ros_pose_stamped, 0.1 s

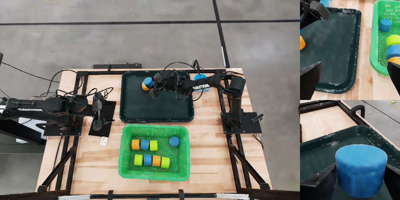R 237 11 104, 41 77 -48, 88 -47 -1, 51. L 18 201 197, 10 -83 -54, -99 -12 0, 80. Camera -301 4 1036, 42 1 -91, -1 -100 -1
right_pose: {position: {x: 0.2373, y: 0.0112, z: 0.1042}, orientation: {x: -0.739, y: -0.441, z: -0.435, w: 0.265}}
right_gripper: {position: 0.0507}
left_pose: {position: {x: 0.0183, y: 0.2008, z: 0.1966}, orientation: {x: 0.657, y: -0.583, z: 0.360, w: 0.316}}
left_gripper: {position: 0.0798}

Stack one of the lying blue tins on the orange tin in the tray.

right_pose: {position: {x: 0.2470, y: 0.0195, z: 0.0985}, orientation: {x: -0.696, y: -0.416, z: -0.500, w: 0.302}}
right_gripper: {position: 0.0378}
left_pose: {position: {x: 0.0183, y: 0.2008, z: 0.1967}, orientation: {x: 0.656, y: -0.583, z: 0.359, w: 0.317}}
